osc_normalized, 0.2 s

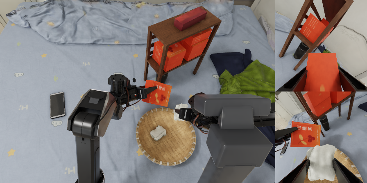R 310 -19 219, 57 31 -76, 1 -93 -37, 42. L 434 103 219, 48 -83 -27, -56 -53 64, 49. Camera 0 194 876, 53 -4 -85, -4 -100 2

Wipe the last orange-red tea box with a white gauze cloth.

[0.023, 0.009, 0.030, 0.048, -0.036, -0.054, 1.00, -0.084, -0.122, -0.034, -0.084, -0.019, -0.076, 0.87]
